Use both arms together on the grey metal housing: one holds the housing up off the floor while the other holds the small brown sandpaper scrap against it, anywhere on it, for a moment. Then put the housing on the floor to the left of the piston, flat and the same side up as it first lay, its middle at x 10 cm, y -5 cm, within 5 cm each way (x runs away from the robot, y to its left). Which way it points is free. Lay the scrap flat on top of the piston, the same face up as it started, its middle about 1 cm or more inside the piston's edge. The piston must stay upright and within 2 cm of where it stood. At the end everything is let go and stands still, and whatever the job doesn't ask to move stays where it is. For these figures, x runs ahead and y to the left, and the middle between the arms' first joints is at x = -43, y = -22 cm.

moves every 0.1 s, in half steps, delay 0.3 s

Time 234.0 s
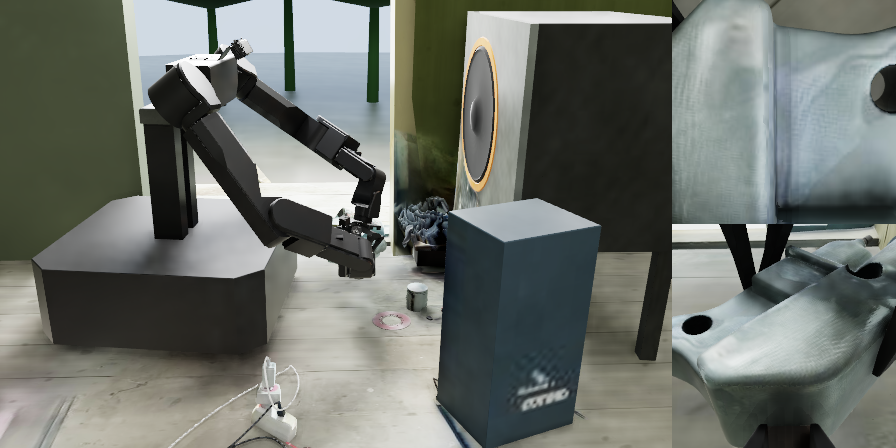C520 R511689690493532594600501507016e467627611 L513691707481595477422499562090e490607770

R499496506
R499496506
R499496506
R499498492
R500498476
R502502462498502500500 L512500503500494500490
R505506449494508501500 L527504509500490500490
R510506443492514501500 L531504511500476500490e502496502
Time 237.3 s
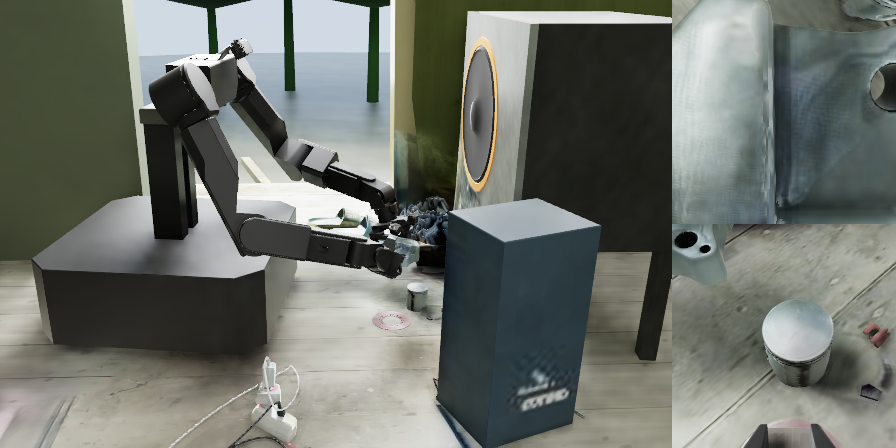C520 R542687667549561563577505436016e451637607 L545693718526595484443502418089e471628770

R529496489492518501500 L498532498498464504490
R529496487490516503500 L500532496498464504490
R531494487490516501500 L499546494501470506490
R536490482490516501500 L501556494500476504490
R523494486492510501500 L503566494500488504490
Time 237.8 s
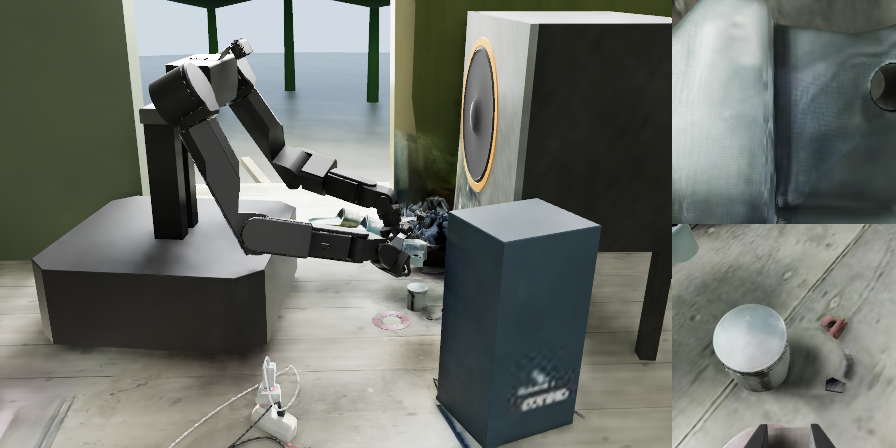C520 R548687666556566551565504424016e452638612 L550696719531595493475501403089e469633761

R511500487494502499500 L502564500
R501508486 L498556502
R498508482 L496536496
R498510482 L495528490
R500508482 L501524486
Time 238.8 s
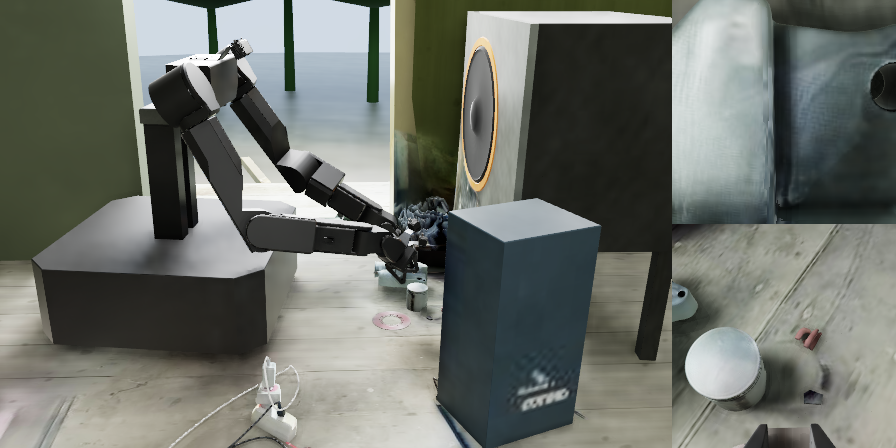C520 R553685666559567544558502419016e454638616 L551716720531595498489501401089e475632749

R501504488 L501510486
R501502488 L501512486
R503500488 L499512488
R503500490 L497508488
R501500490 L493506491
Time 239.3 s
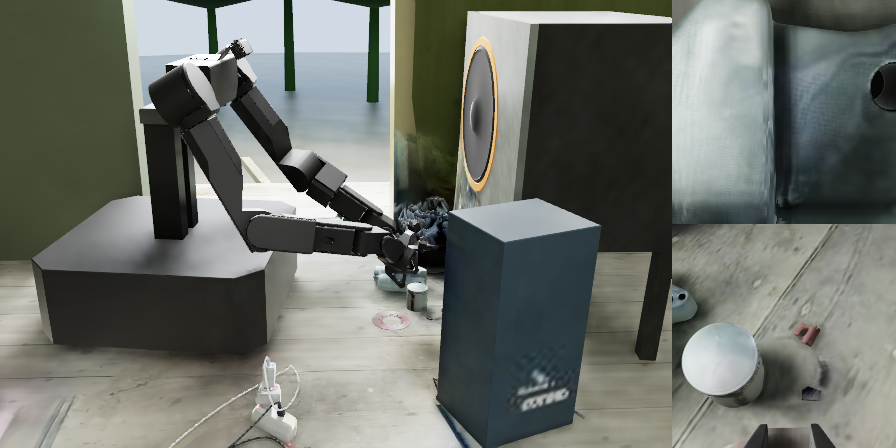C520 R553686665559568543559501419016e454638616 L551720721531595498489501401089e476631747

R501500490 L493506491
R503500490 L493506491
R503500490 L493506489
R503500490 L493506491
R501500490 L493506491
R501500490 L493506491
R501500492 L491506491
R501500494 L491506491
R501500494 L491506489
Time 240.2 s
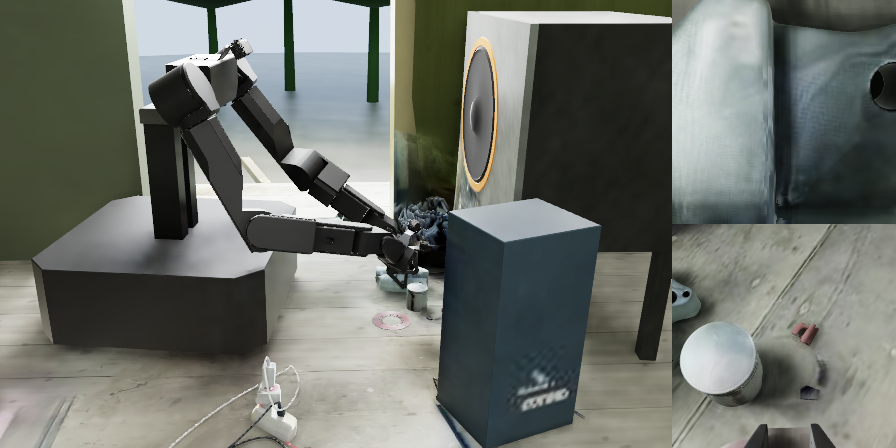C520 R553686665559568543558501419016e454637615 L552720720531595497489501401089e478630745

R501500494 L491506491
R502500496 L491508491
R502500496 L491506491
L491506491
L493506491
L491506491
L491506491
L493506489
L491506491
L493506491
L493506489500500502514
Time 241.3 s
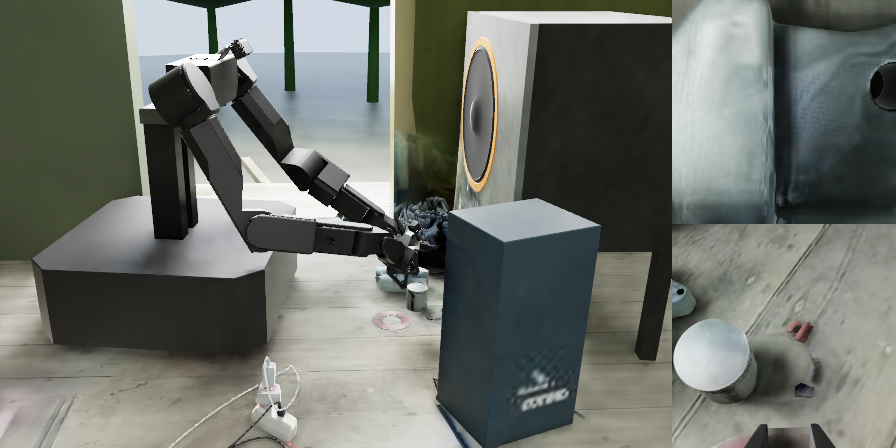C520 R553686664559568543558500419016e454637615 L552720720531595497489501401089e478630745

L491506491500500502511
L491504489498502502510
L489508493
L490508497
L488510499
L490508499
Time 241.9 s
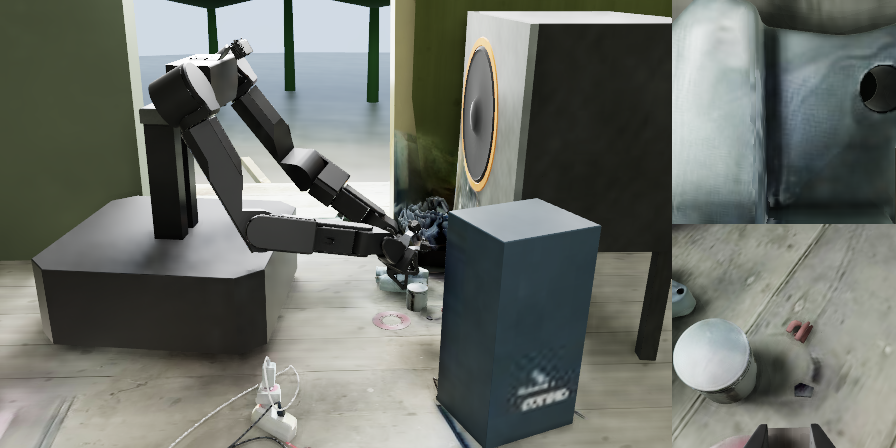C520 R553686664559568542558500419016e454637615 L552720719531595497490501401099e478630745

L490510499
L490510499
L484490498
L476472498
R501504512500504500500 L475448493498504496500
R503510526500506500500 L468442501
R500510534 L474456503502506496500
R498512555504502504500 L474456505502506496500
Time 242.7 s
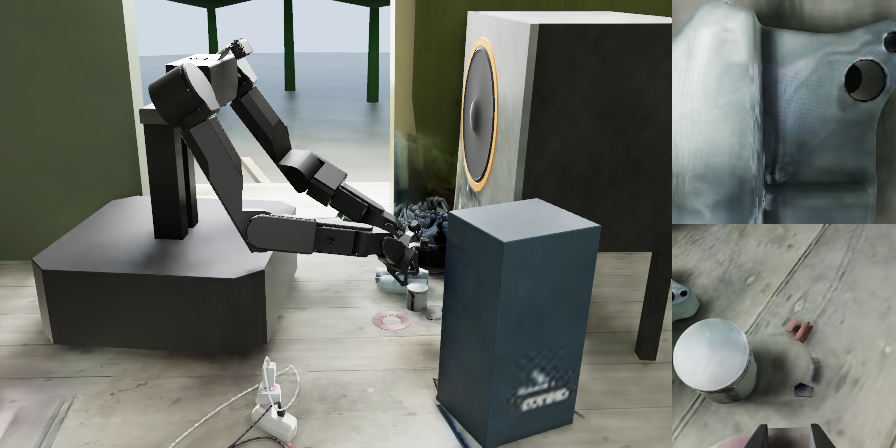C520 R553686663560569542558499418016e454637615 L551715718529596497491499400099e475632747

R502514554502506502500 L463452516
R502514556502508502500 L458448522
R503518564504508502500 L461450532
R505524568504508502500 L464450536
R503526564502508504500 L464456540
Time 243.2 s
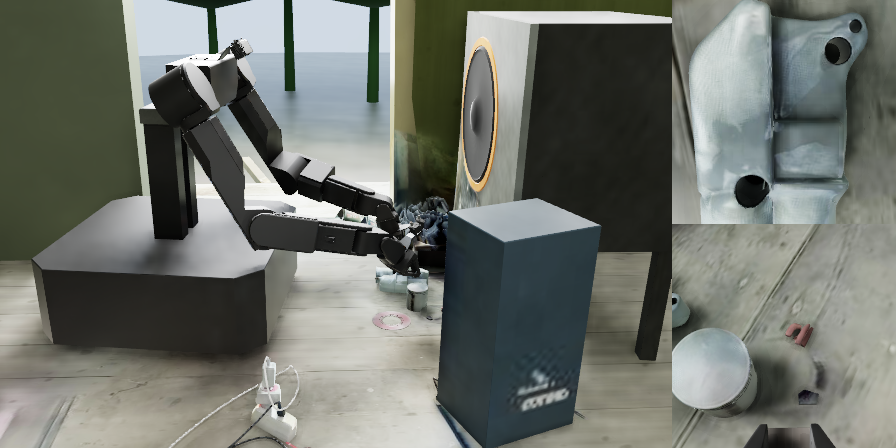C520 R555689668562570537552499415016e456638621 L547700720530595496490499400099e467636757

R502530558500506504500 L466464540
R503530548502506502500 L467474532
R500530540500506504500 L468482525
R497522530e522486520 L472494521
R497520526e523482512 L475508513
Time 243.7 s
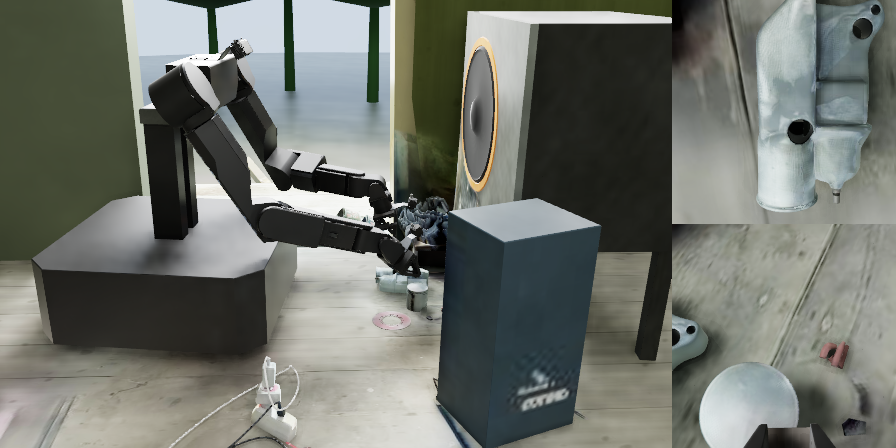C520 R557695679565569532545499411016e459637631 L543686727531595497489500401099e461635768

R502518518 L477516506
R499520512 L476520504
R496518521 L476520504
R497512524 L476520504
R498512522 L476520504
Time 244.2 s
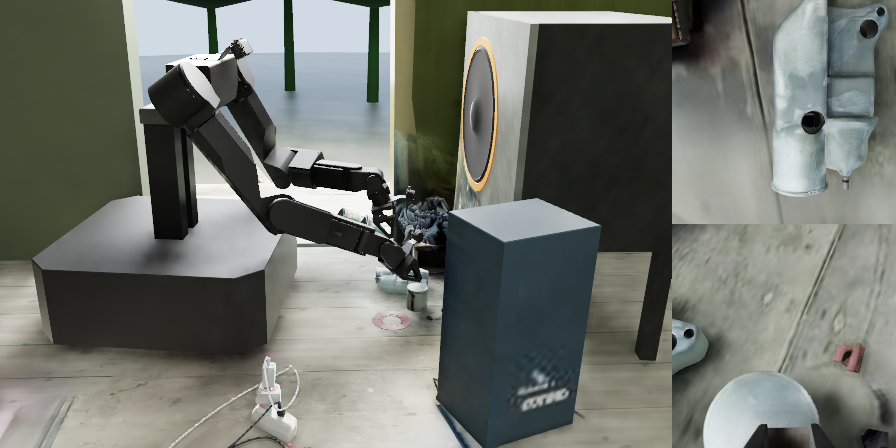C520 R558700682565570530543498410016e465633635 L542682730533594497489500401099e459635771

R500512520 L476520504
R498512518 L480514504
R494508519 L490506503
R494502519 Le503494510
R496498519 Le505494508
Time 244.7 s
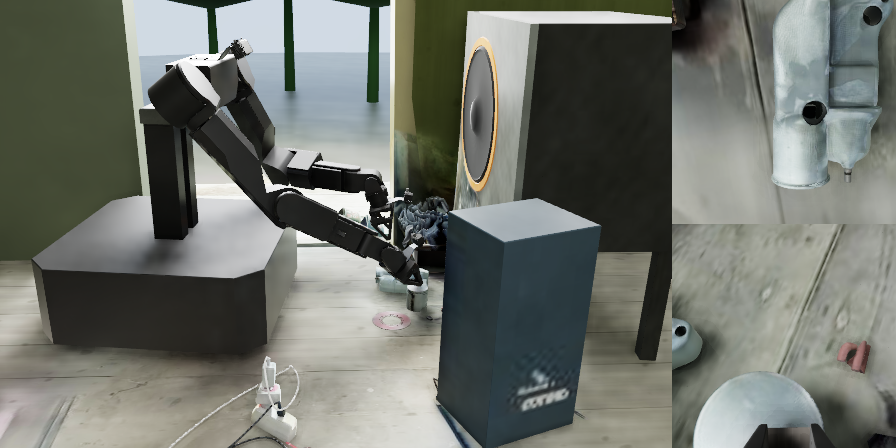C520 R559704683565570530543498410016e469630637 L540684730531595497489500401099e458635772

R496496521
R496496521 L504496498
R496496521 L504496498
R498496520 L502496498
R498496520 L502496500
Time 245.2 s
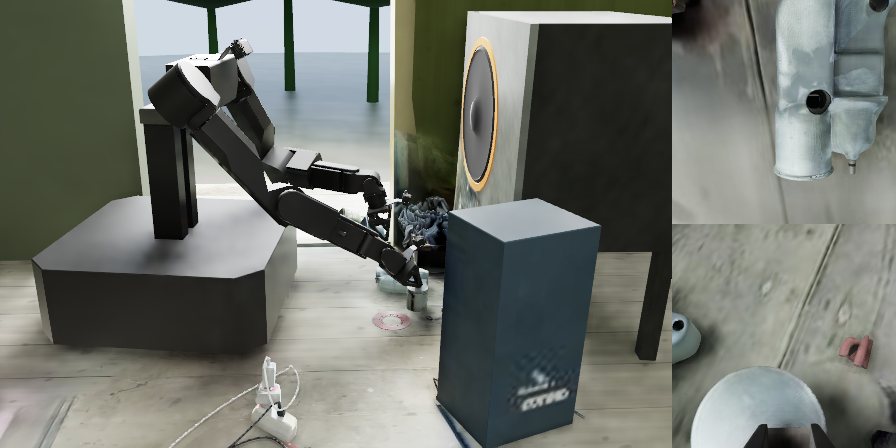C520 R559705682565571529543498410016e470629638 L538685731530595497489500401099e458635773

R496498517
R497498512
R499498510
R499498510
R497498510
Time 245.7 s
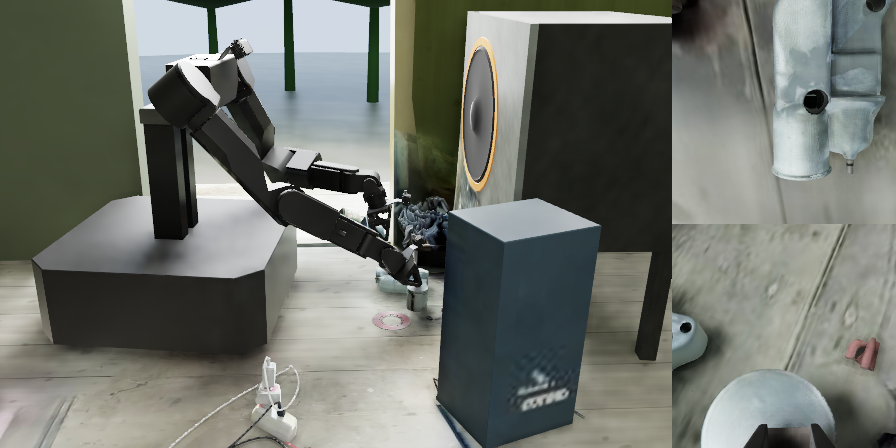C520 R558704684564570530543499410016e470629639 L538685731530595497489500401099e458635773

R497498510
R499498510
R497498510
R497498510
R499498510
R497500510
R497500512504500500490
R498500516
R495502515
R498500516502500502507
R499498514502500500506
R500500500500500500505
R500500500
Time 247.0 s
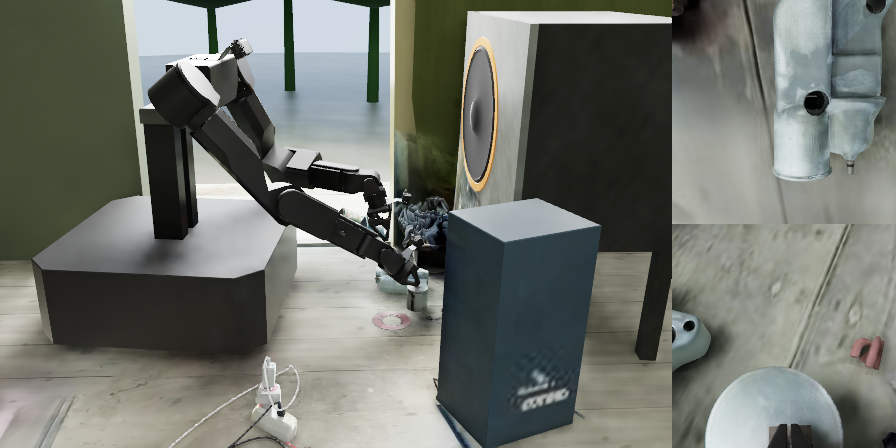C520 R558705684565570530543499410002e470629639 L538685731530595497489500401099e458635773

hold
R500498504
R500484504
R502470504
R500446502503500494529
R490442499504500496529
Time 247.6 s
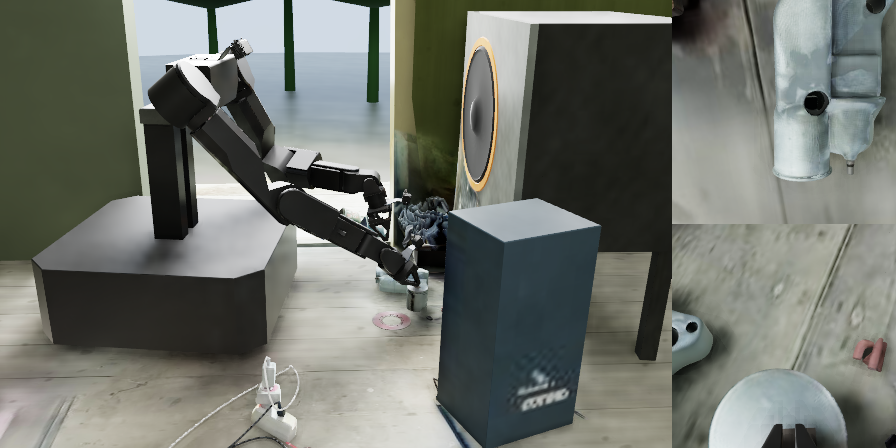C520 R558705684564571530543499410005e469629639 L538685731530595497489500401099e458635773

R473434493505500493517
R460428486505500493500
R456432484505500493500
R460442484505502493500e447526453
R479458496505500493500e475510470
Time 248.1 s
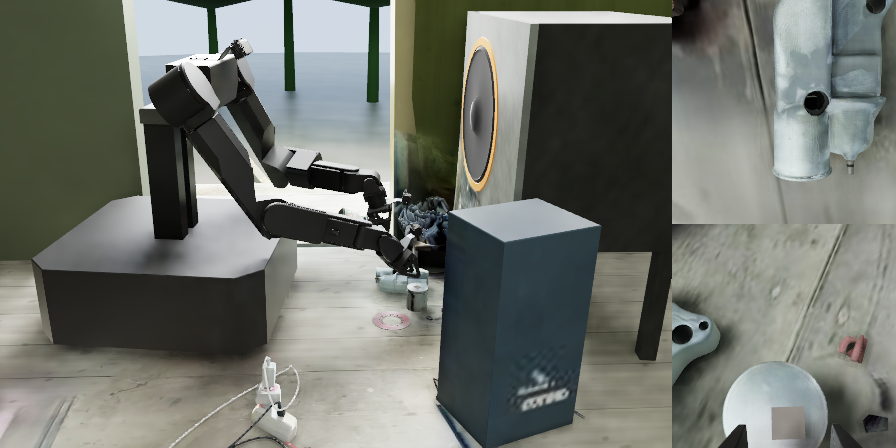C520 R554695682563572529544498410033e460636633 L538685731530595497489500401099e458635773

R492478503501496494500
R495494507
R492498505
R493498507
R493498507
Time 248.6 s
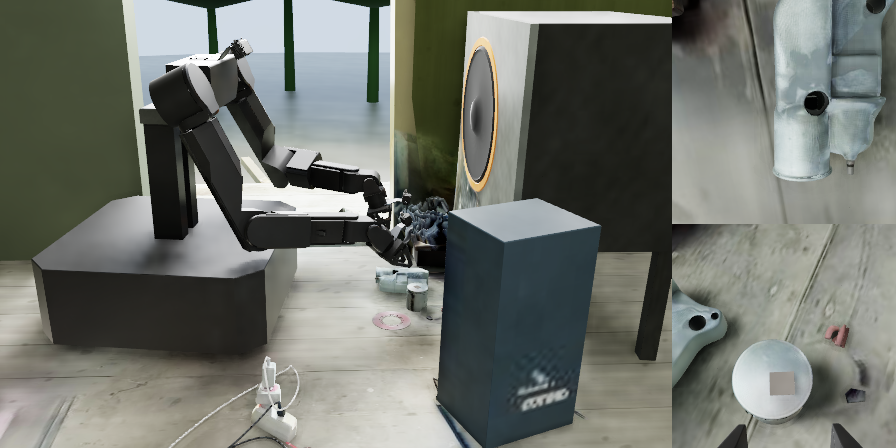C520 R549686679565570530543498410033e452641625 L538685731530595497489500401099e458635773

R493498507
R493498507
R493498507
R494500505
R496500502
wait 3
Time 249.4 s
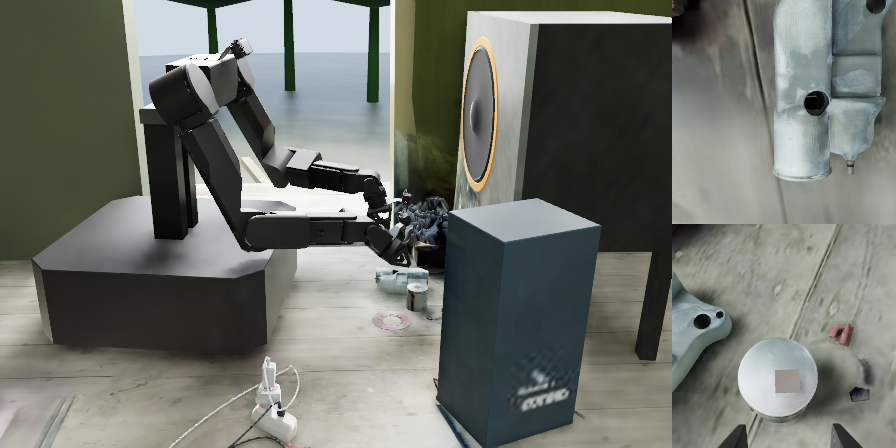C520 R548686679565570530543499410033e451641625 L538685731530595497489500401099e458635773

hold
hold
hold
hold
hold
